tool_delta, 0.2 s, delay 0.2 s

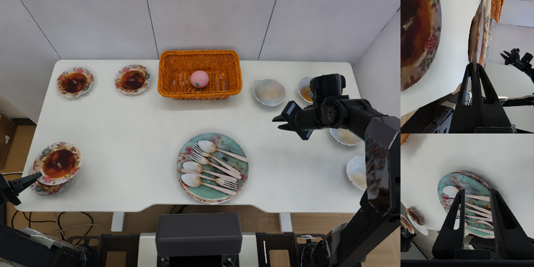R 234 702 365, -46 83 33, 68 56 -47, 27. L -474 760 219, 72 30 62, 21 -95 22, 2. Camera 856, 0 90 43, 100 0 0

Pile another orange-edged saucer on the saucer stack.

R500500500500500500501 L532467458513498504498
